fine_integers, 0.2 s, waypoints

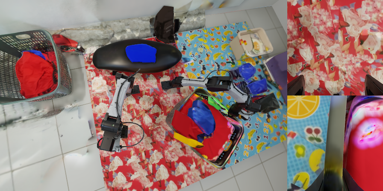R -376 -626 321, -54 -19 -82, -57 80 19, 17. L -323 313 450, -34 -9 -93, 13 98 -14, 69. Camera -214 241 1160, 15 -16 -98, -17 -98 13
-37634,-62601,32124,8426,-23932,-32,1662,-32269,31271,45008,-2171,-27857,1719,6898

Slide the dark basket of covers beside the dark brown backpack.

-38006,-63374,35084,8338,-23012,757,0,-32269,31266,44995,-2176,-27865,1731,6912
